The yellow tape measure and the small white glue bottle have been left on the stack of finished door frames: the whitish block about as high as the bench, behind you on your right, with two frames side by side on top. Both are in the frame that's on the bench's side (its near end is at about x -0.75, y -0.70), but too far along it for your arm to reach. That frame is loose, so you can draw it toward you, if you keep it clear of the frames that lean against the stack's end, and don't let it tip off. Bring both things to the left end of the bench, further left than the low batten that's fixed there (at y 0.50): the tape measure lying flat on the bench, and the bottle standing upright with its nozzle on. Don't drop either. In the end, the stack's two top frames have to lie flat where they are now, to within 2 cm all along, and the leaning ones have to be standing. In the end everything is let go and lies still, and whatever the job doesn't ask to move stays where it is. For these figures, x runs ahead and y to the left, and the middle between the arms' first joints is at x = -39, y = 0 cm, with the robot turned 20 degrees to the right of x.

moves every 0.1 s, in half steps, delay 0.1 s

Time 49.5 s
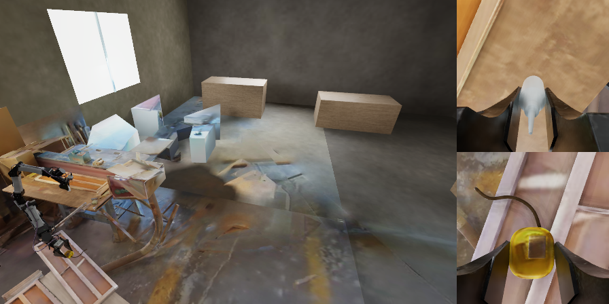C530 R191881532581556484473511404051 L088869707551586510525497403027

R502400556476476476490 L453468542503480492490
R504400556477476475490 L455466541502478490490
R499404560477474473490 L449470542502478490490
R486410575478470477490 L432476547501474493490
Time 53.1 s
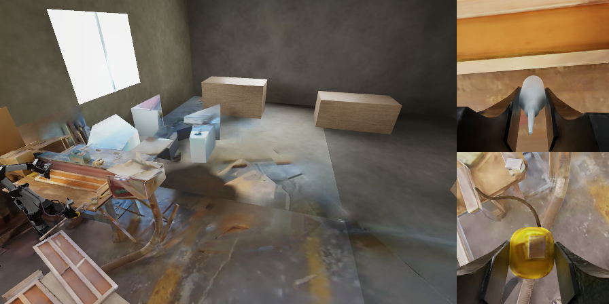C530 R155869626557548567573508432051 L007866755521583552593499463027

R454480566501472488490 L450494501496488495490
R453480564501474488490 L454494501496490495490
R450482568501472488490 L450494506496488495490
R440482583501466488490 L433494512496482497490
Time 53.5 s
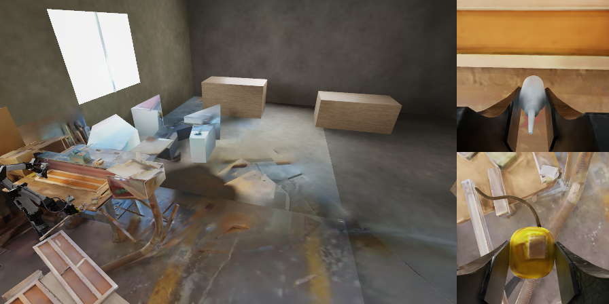C530 R149869636547548574582508443051 L000866757516583554596499472027

R453482560501476488490 L453494509496488497490
R450482554501478488490 L455490512498490496490
R447484560502476490490 L449484519500488496490
R437484574502472490490 L434482524502482495490
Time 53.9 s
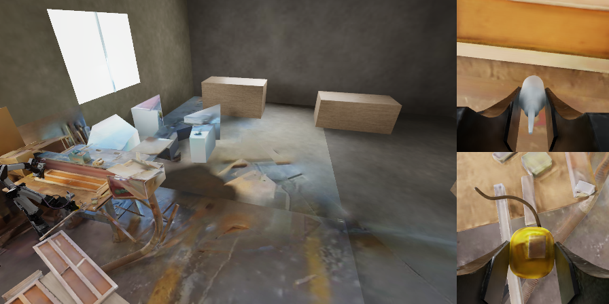C530 R142868647537547580589507455051 L000868759511584553598499482027

R454486552502480490490 L455480521502488495490
R456486547502484490490 L457480520504490494490
R453486551502482490490 L449478524505488496490
R443484566503478488490 L431478528505484496490
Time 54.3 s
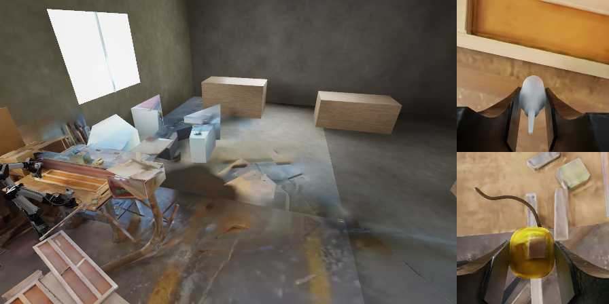C530 R134869656525548584594509467051 L000868761506585553600498492027

R462482546503484488490 L452478525505490496490
R465480543504486485490 L453478526506490495490
R463478548506486484490 L448478526506490495490
R450476563505480482490 L430478530507486497490
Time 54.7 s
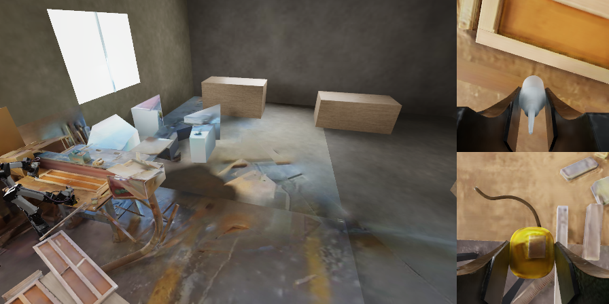C530 R126869665514549586597510478051 L000868763501585553600498500027

R465476547508486483490 L448478526507490497490
R468476544508488483490 L451478527507492497490
R462476546508488483490 L446476530507490497490
R446476559509482482490 L428476531508486498490
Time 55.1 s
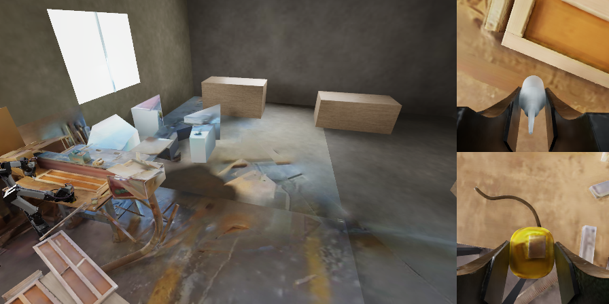C530 R118869673505550587599510489051 L000868765497585552600498508027

R463476544510488484490 L446478525508490498490
R466474540513492485490 L447478525507492497490
R462472546513492485490 L440478528507492497490
R446472559513486485490 L426478530508488498490
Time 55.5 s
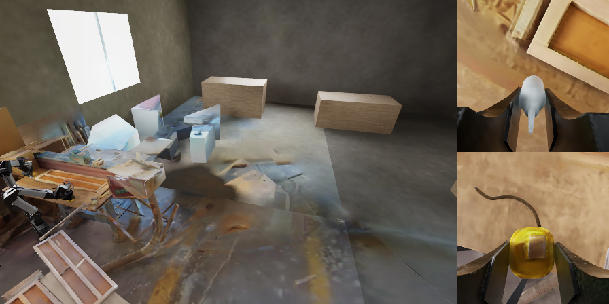C530 R109869680496550587600510499051 L000868768493585553599498516027

R463472544513490485490 L447482523505492497490
R469474543514494487490 L450482521505494497490
R466476549514494487490 L444480526507494497490
R449476561514488487490 L429480527507490497490
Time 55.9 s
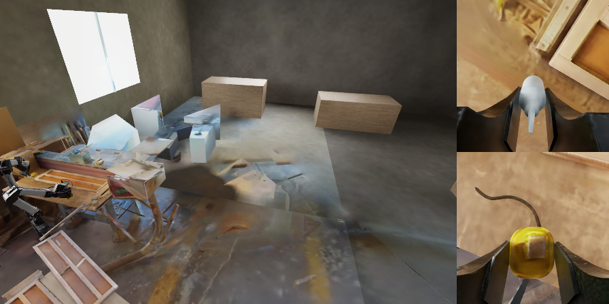C530 R099869686489550586599509508051 L000868771490584553598498522027

R466476549515492489490 L447484518505492497490
R474468552516496488490 L457488516503494496490
R470460563518496487490 L461488516503496496490
R459456572518492487490 L453490518505496496490
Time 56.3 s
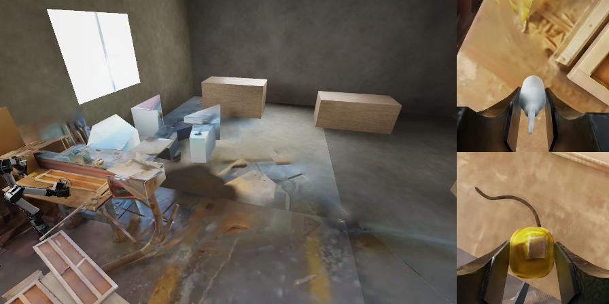C530 R090872691482553583598510515051 L000868773486584553596499527027

R458458575521492488490 L449504513503494496490
R467462575524496489490 L450514512503496496490
R470480569524500489490 L457526516
R475490565524502491490 L460530519505500497490
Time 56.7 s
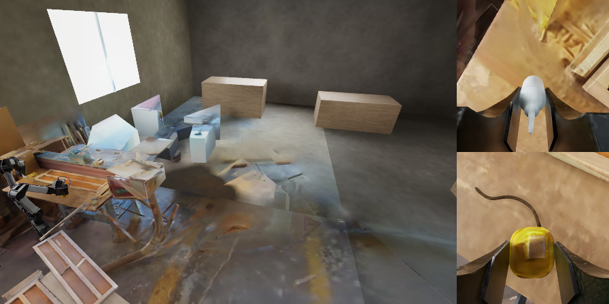C530 R080875698475554580597510523051 L000873773485585550595498531027

R492478554526504490490 L471514518508500498490
R503482545527506492490 L478510519511502499490
R508486536527506492490 L484508518511502499490
R505496529524504491490 L487514515508502498490
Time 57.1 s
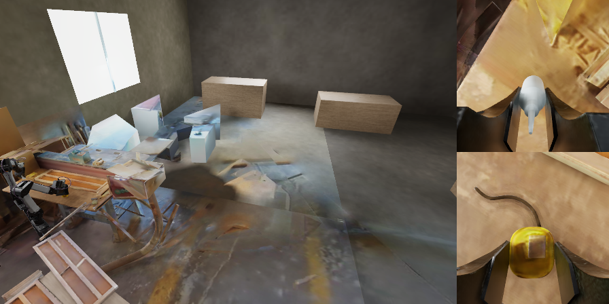C530 R078878703476552582597508523051 L000876775484584551595499531027

R502494519521504492490 L493520508505502497490
R504488518521504492490 L496524502
R505484520521504492490 L497522499
R505488515519502493490 L498522501
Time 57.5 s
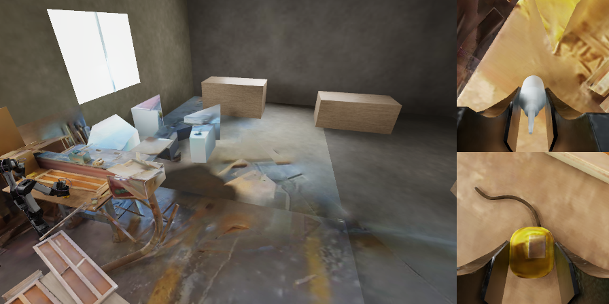C530 R078882704477551583597507523051 L000879776484584552595499531027

R503492512517502494490 L498520501
R503498505515502495490 L500522500502502495490
R503502501513502494490 L500522500502502495490
R501508497509502496490 L502522499502502495490
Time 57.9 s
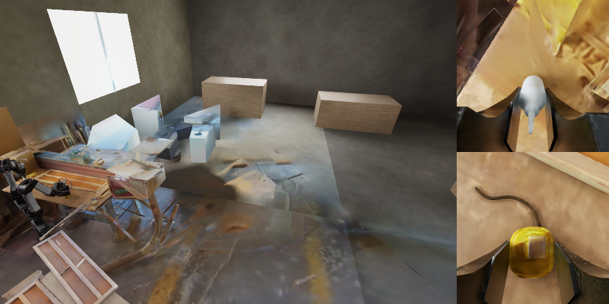C530 R078882707477547585597505523051 L000881776484583553595499531027

R502508495506502495490 L501518497502500495490
R500508491505502496490 L501512497502500495490
R500508487 L500508500502500495490
R500508487 L500506500502500495490
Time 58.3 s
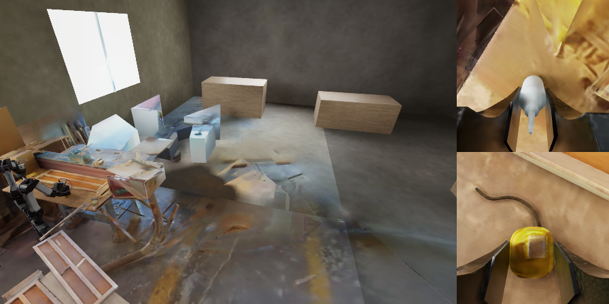C530 R079882708477545586597504523051 L000883776483583553595499531027

R500508487 L501508497502500495490
R500508487 L501506497502500495490
R500508487 L501506497502500495490
R499508487 L502504499
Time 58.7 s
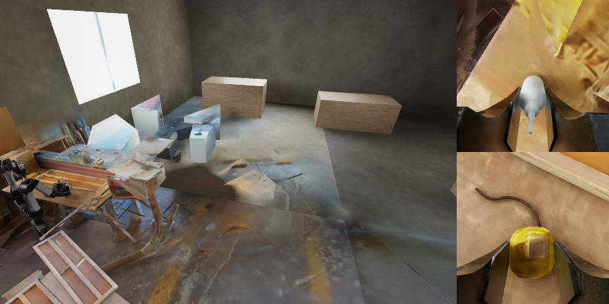C530 R079882707478543587597503523051 L000883776484583553595498531027

R499508487 L504504498
R499508489494502501490
R499508489494502501490
R499508489494502501490
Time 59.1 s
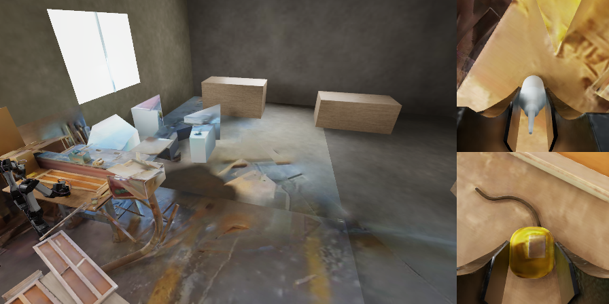C530 R079882707478543588597502523051 L000884776486583553595497530027

R499508489494500501490
R500508491
R499506494
R499506494
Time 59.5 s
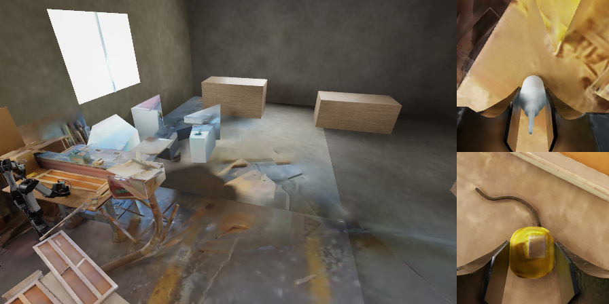C530 R079882707479543588597502523051 L000884776486583553595497530027

R499506494
R500506496
R500506496
R500504496
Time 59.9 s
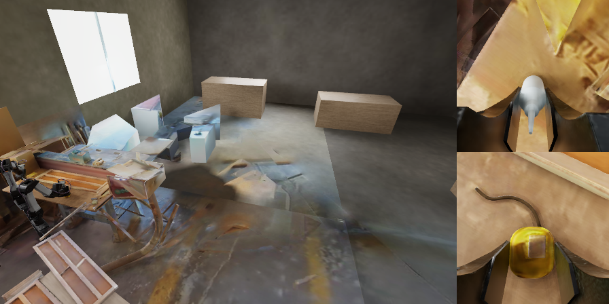C530 R078882707479544587597502522051 L000884776486583553595497530027

R501504497
R499504498
R499504498
R499504498
R499504498
R497504499
R497504499
R499504498
R499504498498500501537 L498498501500500500540
R499504498498500501537 L498498501500500500540
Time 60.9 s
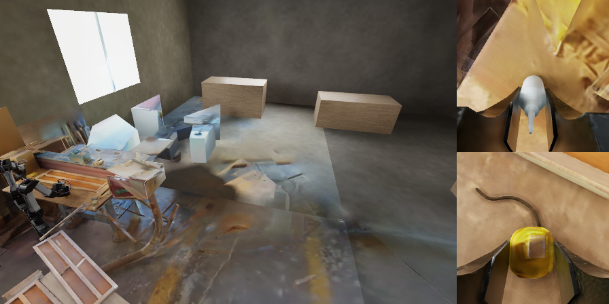C530 R078884705479547586597504522061 L000884776486583553595497530037

R501494506504500498526 L498498501500500500540
R507480519510502498500 L501498502500500500523
R508440518512504497500 L505476487500500500517
R508404518510506498500 L511454471500500500506
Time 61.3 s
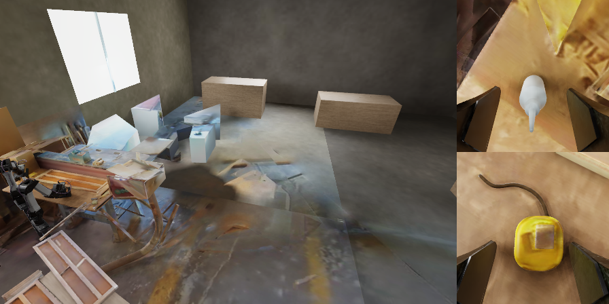C530 R077885703477549584597505524087 L000884776486583553595497531086

R517382512510512498500 L519432456
R527366516515516495500 L529416444500502500500
R545386506518522496500 L541422450499506498500
R555412490515524495500 L553444453496510497500
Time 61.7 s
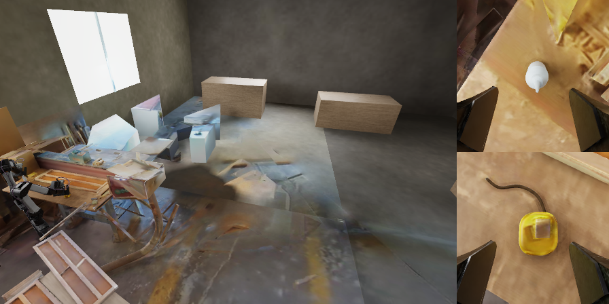C530 R079874700481553583598505519087 L000873771483581556595498532086

R571436478514530496500 L563472460493514494500
R577446471514534496500 L572488464491516495500
R573456468515532495500 L569490472492516497500
R572460464513534494500 L585490478495522498500
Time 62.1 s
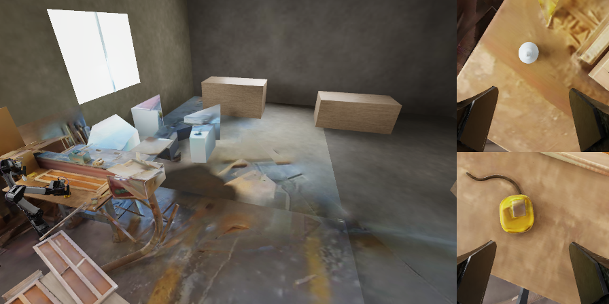C530 R089872692494556583600506503087 L000870766486582555595497530086

R574458465514536493500 L593488481496524500500
R568456475516534492500 L591490482497524499500
R570456476516536492500 L592490484497526499500
R570458476514536491500 L595492482497526499500
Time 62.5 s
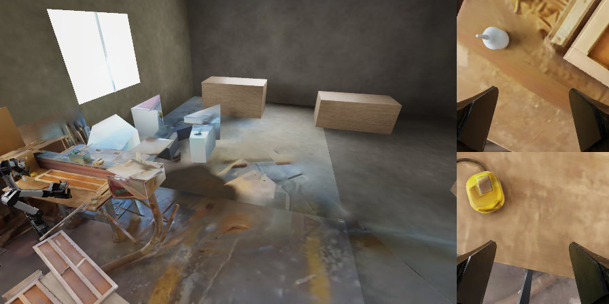C530 R097873683508559580599505486087 L000869765491583556598497520086

R568458479515534491500 L591494482496526500500
R569458477515534491500 L594494480496528500500
R570458476515536489500 L594494480496528500500
R568456479515534489500 L586496477496526500500
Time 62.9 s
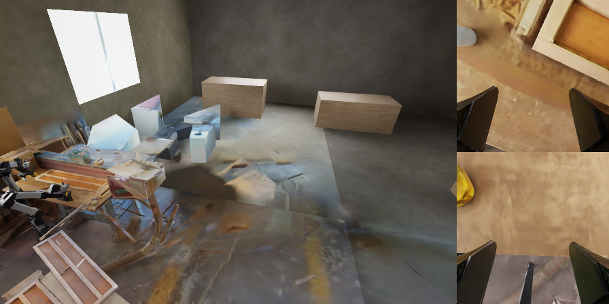C530 R106873675522562576595505469087 L000868764498582557600497508086

R568456479515536489500 L590496476496528500500
R569458477515538489500 L592496475496530500500
R568458479515536489500 L587498473496528500500
R567458478514536487500 L587498473496530500500
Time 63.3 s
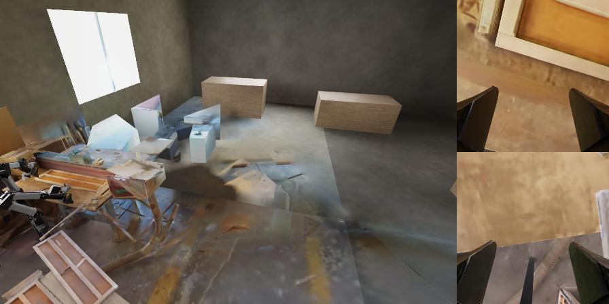C530 R113874668534564569588504453087 L000868763506582556600497494086

R570458474514538487500 L588500470496530500500
R565456478513534485500 L583500470496528500500
R567456473513536485500 L586500466496530502500
R568456470513538485500 L585500465496532502500
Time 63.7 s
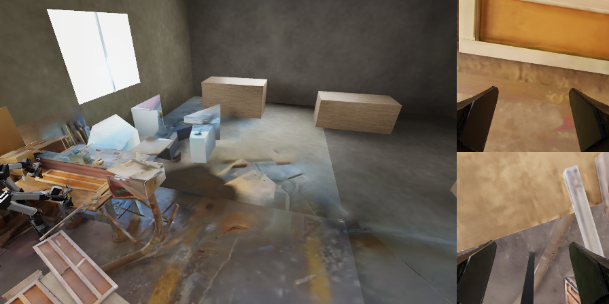C530 R119875661544567560579503439087 L000868761514582555598497479086

R565454474515536484500 L576500464496528502500
R566452471514538482500 L575500463495528503500
R566452467514538482500 L578502459495530503500
R563452470513536481500 L568504462495528503500
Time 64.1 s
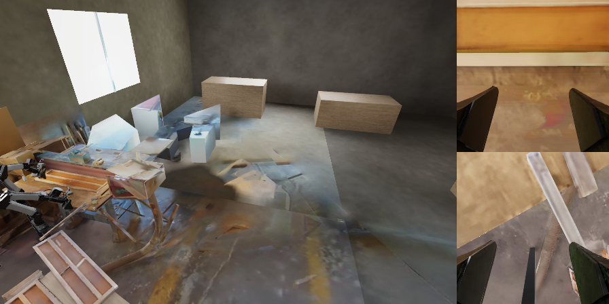C530 R124876653552570549566503425087 L000867757523582552593497464086

R564452466511538482500 L567504455495528503500
R562454462511538482500 L569504454495528503500
R562452467511536482500 L564504457495526503500
R562452462510538480500 L565504454496526502500
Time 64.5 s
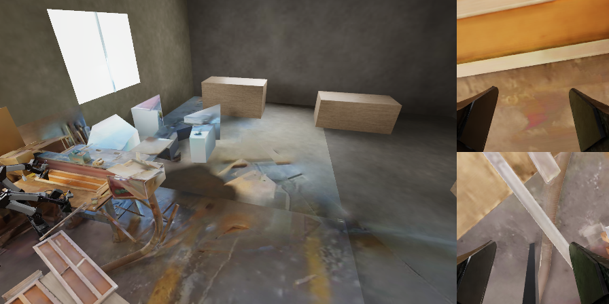C530 R128877644558572537552502414087 L005868753531582548586497449086

R560450459510538480500 L566504452496528502500
R559450461510536480500 L560504454497524504500
R557450458510536478500 L563502455497526504500
R558450455510538478500 L565504454497526504500
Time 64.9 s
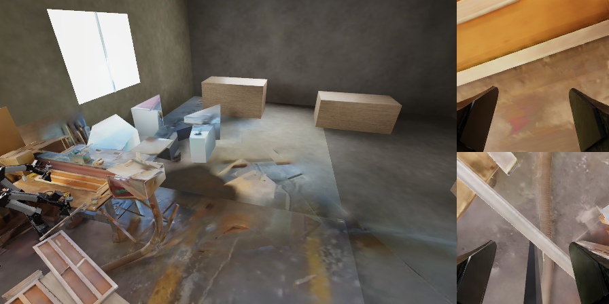C530 R130878636562575525537501407087 L016868748538582542578496437086

R557448458509536476500 L556504459497522504500
R556450454509536476500 L557504456498522505500
R555450448507538477500 L558506455500522504500
R554450450507536477500 L556508459500522504500
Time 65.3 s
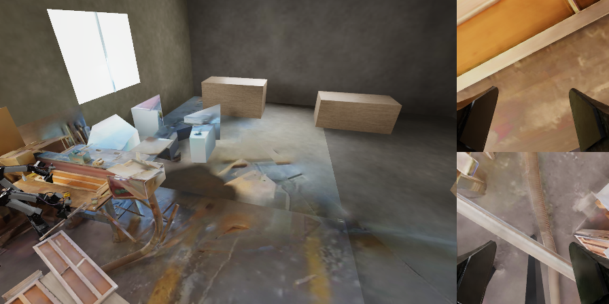C530 R132879627563576513519501402087 L027868741545582535567495426086

R552452447505536478500 L556508459500522504500
R551454443504536476500 L559510461501522506500
R551454443504534476500 L558510464503520505500
R548454438502536477500 L564508466502520504500
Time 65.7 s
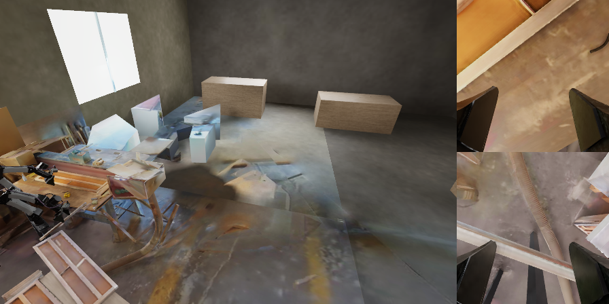C530 R133880617563578501501500400087 L038870732548584526555494416086

R546458432501536479500 L567502469505520502500
R545458435501534479500 L564498472505518502500
R542460430500534480500 L571492471506518499500
R541460423499536478500 L576486473510518498500
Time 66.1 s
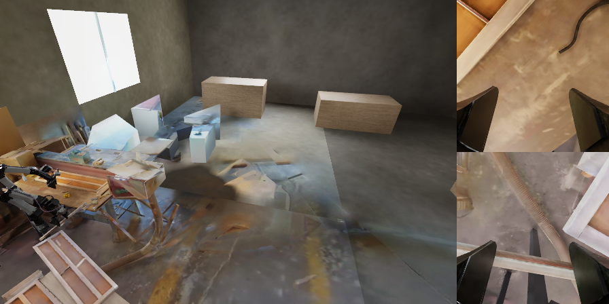C530 R132881607560579490483500401087 L046873724550585518544493410086

R543458427498532477500 L573486477509516496500
R541458421498532477500 L572488475509516496500
R538460416496530478500 L574488474507514497500
R539460413496528478500 L576486473507514497500
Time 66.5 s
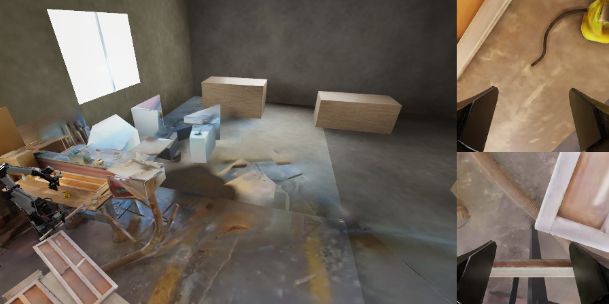C530 R129883596554582478463500407087 L056874717552585512533493406086

R540458411493524477500 L575488472507512497500
R542456405493522475500 L573488472507510497500
R543454403490520474500 L569490472507510497500
R544456420488512475500 L556488483507506497500
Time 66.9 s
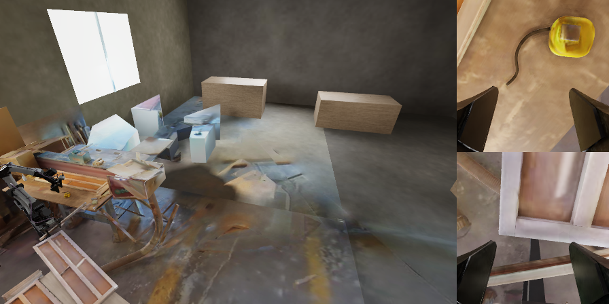C530 R126884584547583472447501415087 L067874710553585507524493403086

R543458427486506475500 L550488488509502496500
R540460430485502476500 L544488490509500496500
R539460429485502476500 L544488490507500497500
R538460434485500478500 L540488492507500497500
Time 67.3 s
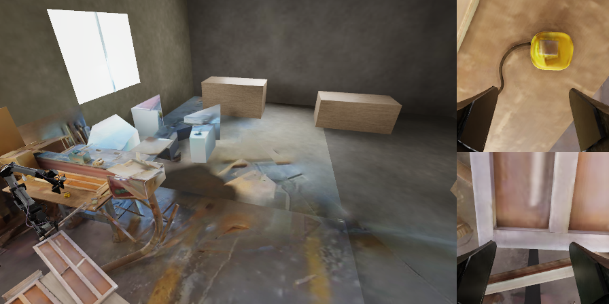C530 R125884578547583470443503418087 L072875706553584506521494402086

R537460438484500481500 L536488496507498497500
R537460443484500481500 L531488496507498497500
R536462445483500482500 L530488499507498497500
R536462445482500480500 L530488499507498497500
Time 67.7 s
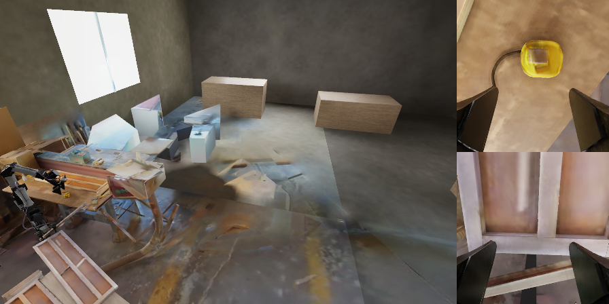C530 R125885574547583470442503419087 L075875704553584506521494402086

R535462444483500482500 L530488499507500497500
R535462444483500482500 L530488497507500497500
R535462448483500482500 L525488502507500497500
R536460454483500482500 L521488503507498497500
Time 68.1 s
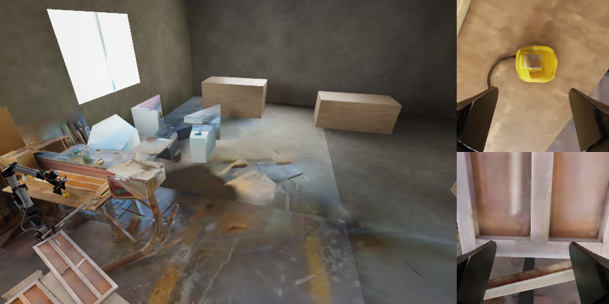C530 R124885572547583470442504419087 L077875703554584505520494402086

R538460458483500482500 L519488507507498497500
R539460460483500482500 L519488507505498497500
R539460460483500482500 L519488507506498499500
R539460460483500482500 L518488505506498499500
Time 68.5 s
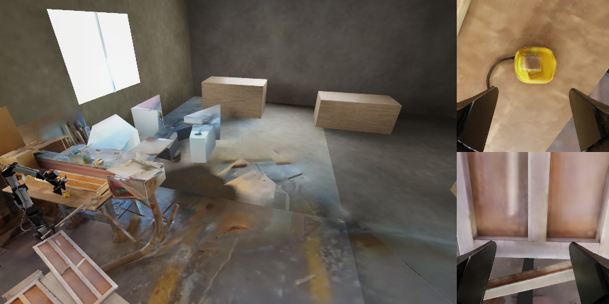C530 R124885572547583469441503419087 L078875703554584506520494402086

R539460460483500483500 L511492504
R537464465483500483500
R528474474487500486500
R517486483491500491500
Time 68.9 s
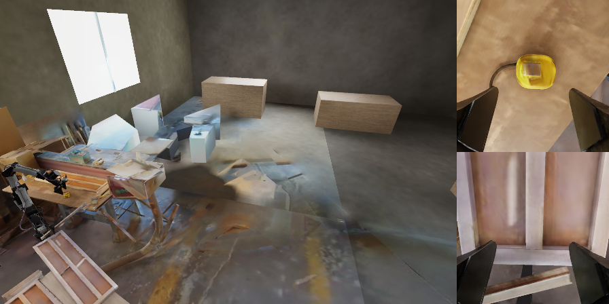C530 R128881568551579465441502419087 L079874704555583509521496402086

R509492491496500495500
R505496496
hold
hold
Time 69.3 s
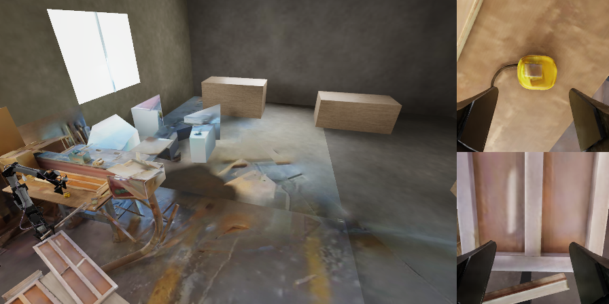C530 R129880566553577463441502419087 L079873704555583509521497402086

hold
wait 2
R505518497500500500465 L504522498
R508532494500500500465 L508538498
R510542493500500500480 L513548499
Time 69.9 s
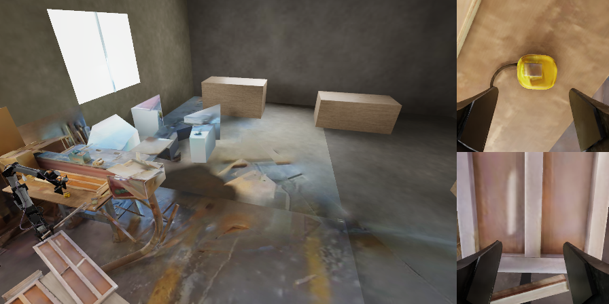C530 R130881565553576463441502419053 L079876704553585508521496402086

R505542497 L515542500
R501542502 L513536500501500493500
R496540506 L509534500501498493500
R495538509 L507532501
